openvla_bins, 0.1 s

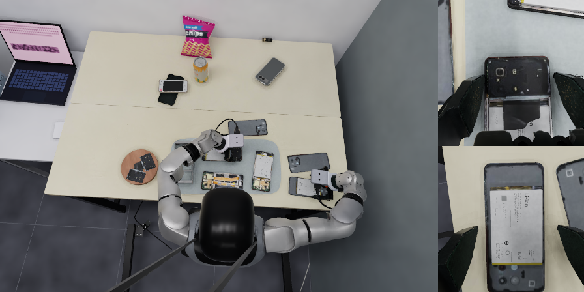R 357 151 983, -48 26 84, 15 -92 37, 80. L 64 22 1040, 57 29 77, 0 93 -36, 70. Camera 1009, 1 -34 -94

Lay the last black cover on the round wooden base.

128 128 128 128 128 128 255 128 128 129 128 128 128 215
